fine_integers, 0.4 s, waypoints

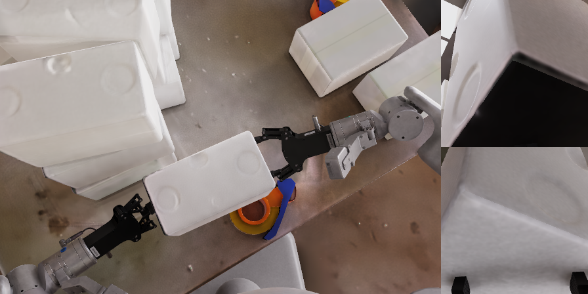R 330 -88 206, -5 95 -31, 82 22 52, 71. L 274 148 203, 42 -89 -18, -55 -10 -83, 0. Camera 190 29 997, 22 -4 -98, -19 -98 0
33007,-8777,20593,-9698,-19317,-13536,7060,27436,14780,20278,11426,-20525,19628,0

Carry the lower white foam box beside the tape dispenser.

36809,-15599,20593,-9709,-19511,-13434,7060,32035,6790,21278,10927,-20412,19936,0
